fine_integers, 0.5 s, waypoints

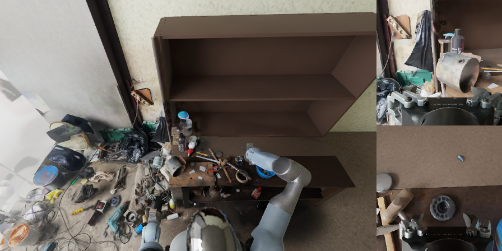R 625 -391 74, 38 -3 -92, -8 -100 0, 79. L 426 220 118, 96 -14 -25, -14 -99 -1, 103. Camera -43 63 1283, 66 -3 -75, -5 -100 0
62462,-39146,7373,30668,-1228,6091,7872,42650,21979,11782,24166,-1804,18689,10340

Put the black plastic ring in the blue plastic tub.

64583,-39327,1784,30696,-1230,6057,7555,42650,21979,11782,24166,-1804,18689,10340
